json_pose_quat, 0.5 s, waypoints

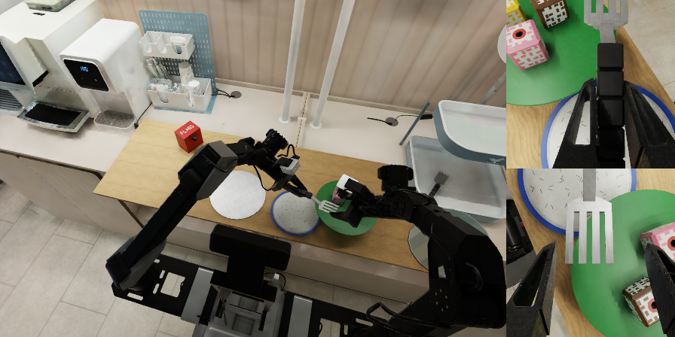R 315 -188 212, 29 56 -77, 93 -35 10, 57. L 351 -80 182, -28 -87 -41, -93 35 -11, 16. Camera -95 -41 904, 56 15 -82, 26 -97 0
{"right": {"position": [0.315, -0.188, 0.212], "rotation": [0.150, -0.764, -0.551, -0.301], "gripper": 0.057}, "left": {"position": [0.351, -0.080, 0.182], "rotation": [0.419, 0.453, -0.708, 0.345], "gripper": 0.016}}

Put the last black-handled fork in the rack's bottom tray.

{"right": {"position": [0.318, -0.167, 0.189], "rotation": [0.149, -0.763, -0.551, -0.301], "gripper": 0.058}, "left": {"position": [0.351, -0.081, 0.182], "gripper": 0.000}}
